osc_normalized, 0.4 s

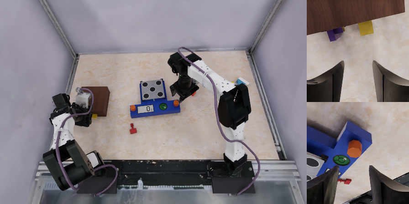R 326 -78 131, 6 -5 -100, -79 -61 -2, 47. L 230 393 82, 50 -7 -86, -22 -97 -5, 46. Camera -169 10 967, 49 4 -87, 0 -100 -4

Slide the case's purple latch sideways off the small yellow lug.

[0.009, 0.025, -0.017, 0.003, 0.011, -0.040, -0.09, -0.009, 0.116, -0.060, -0.038, -0.049, 0.131, -0.05]
